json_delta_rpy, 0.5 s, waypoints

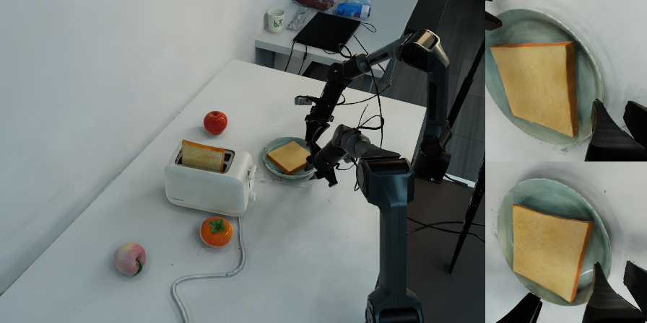R 354 -266 39, 15 43 -89, -32 -83 -45, 25. L 301 -119 32, 39 -16 -91, -73 54 -41, 24. Camera 103 773 935, 31 -65 -69, -90 -44 1

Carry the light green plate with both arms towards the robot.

{"right": {"position": {"x": 2.5, "y": 7.2, "z": -16.4}, "rotation": {"roll": -0.6, "pitch": -0.4, "yaw": 0.1}, "grip": 0.24}, "left": {"position": {"x": 12.4, "y": -4.9, "z": -11.0}, "rotation": {"roll": -1.6, "pitch": -1.1, "yaw": 0.5}}}
